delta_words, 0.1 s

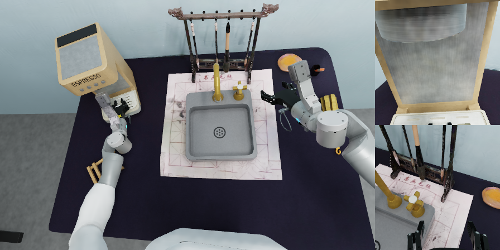R 198 671 361, -28 56 78, 94 -1 34, 72. L -456 818 435, -29 37 88, 95 0 31, 24. Camera 860, -15 93 34, 99 16 0

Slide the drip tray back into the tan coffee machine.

R right 0 open 1 L left 1 down 1 away 8 tipaway 2 cw 1 open 1
